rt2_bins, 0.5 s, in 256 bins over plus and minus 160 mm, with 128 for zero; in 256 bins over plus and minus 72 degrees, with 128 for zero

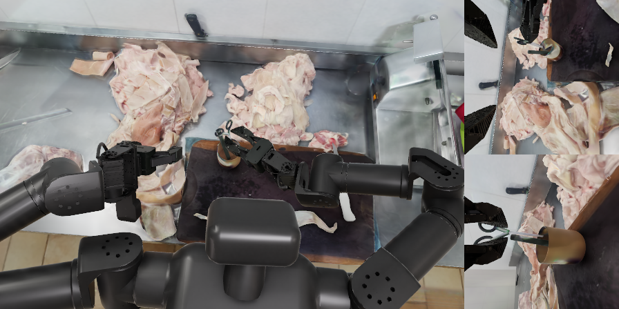R 441 59 198, 59 69 -42, -79 60 -13, 20. L 342 230 328, 62 -18 -77, 9 98 -16, 95. Camera -24 22 1250, 36 2 -93, 8 -100 1

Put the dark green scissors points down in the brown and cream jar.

0 126 125 110 128 128 128 255 128 128 128 128 128 128 1
